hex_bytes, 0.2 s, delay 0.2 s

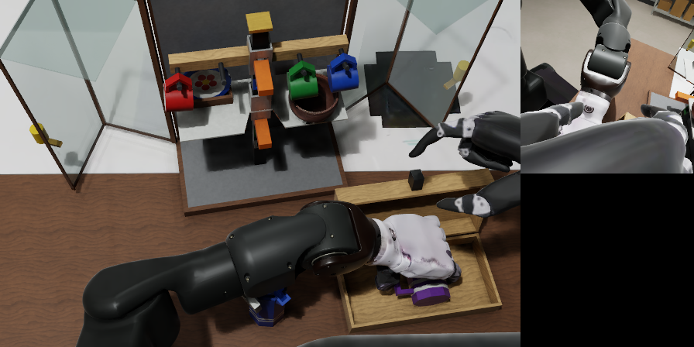R 188 617 314, -85 43 -32, -43 -19 88, 56, tips -25 82 166, -28 157 171, -36 102 114, -47 103 106, -63 105 95. L 210 831 270, 4 99 -17, 100 -3 8, 70, tips 14 91 156, 12 178 152, 27 113 100, 43 111 100, 65 111 101. Camera 858, 0 89 46, 100 0 0

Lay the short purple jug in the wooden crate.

80080080080080080052580080080080080080080080080080080080080080080080B7FE80080C80281700E800800800800800800800800800800800800800800800
